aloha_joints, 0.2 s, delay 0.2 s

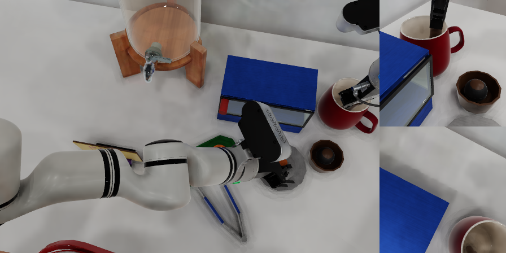R joints 57 84 -122 -46 -112 -73 175, 474 -294 118, 18 -3 -98, 40 -91 10, 18. L joints -63 -124 150 51 140 20 -201, 360 -178 45, 33 -62 -72, -88 -47 0, 17. Camera 115 -27 754, 39 5 -92, 12 -99 0
[-1.106, -2.171, 2.612, 0.886, 2.440, 0.351, -3.517, 0.29, 1.002, 1.465, -2.124, -0.796, -1.963, -1.282, 3.046, 0.30]

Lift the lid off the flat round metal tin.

[-1.113, -2.170, 2.619, 0.881, 2.433, 0.345, -3.522, 0.10, 1.002, 1.464, -2.127, -0.796, -1.964, -1.283, 3.047, 0.64]
